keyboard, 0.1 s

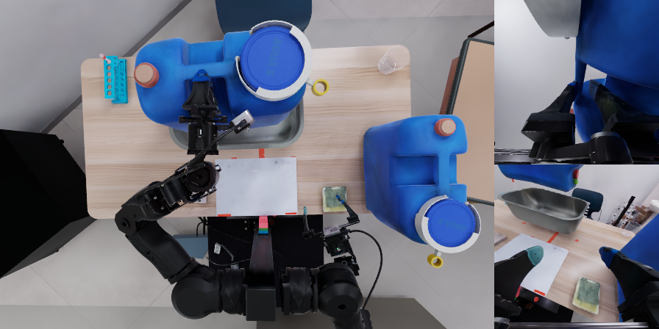R 180 1007 -141, -31 25 91, 93 -13 35, 94. L -112 632 157, 0 2 100, 0 100 -2, 16. Camera 1214, -4 100 -3, 100 4 0

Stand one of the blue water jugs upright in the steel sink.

L> d2 f16 s1 x16
